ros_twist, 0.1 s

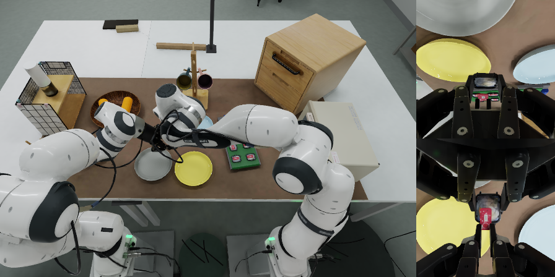R 388 115 141, 0 0 -100, 100 2 0, 13. L 391 151 118, 2 -65 -76, 100 2 0, 37. Camera -156 -12 1037, 53 -2 -85, -1 -100 2

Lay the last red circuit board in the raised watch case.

right_twist: {linear: {x: 0.001, y: 0.005, z: -0.023}, angular: {x: 0.00, y: 0.00, z: 0.00}}
right_gripper: {position: 0.000}
left_twist: {linear: {x: 0.000, y: 0.000, z: 0.000}, angular: {x: 0.00, y: 0.00, z: 0.00}}
left_gripper: {position: 0.000}
